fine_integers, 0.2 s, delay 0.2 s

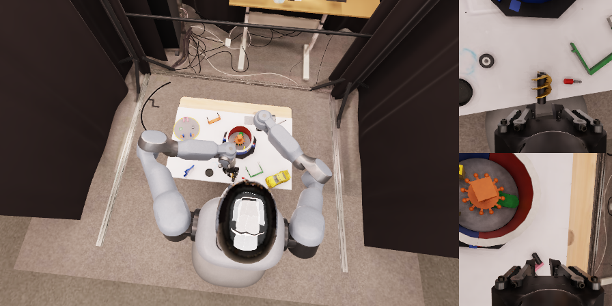R 622 -91 127, 36 -4 -93, 93 3 36, 22. L 291 37 68, -20 -14 -97, -10 -98 17, 26. Camera -1 42 1400, 31 2 -95, 10 -99 1
62193,-9052,12694,19749,20259,3358,2210,29130,3668,6796,29672,-1712,-2847,2608

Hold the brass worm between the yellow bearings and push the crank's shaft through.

61598,-9498,11818,22057,18292,3403,2163,29172,3722,6766,29679,-1695,-2860,2730
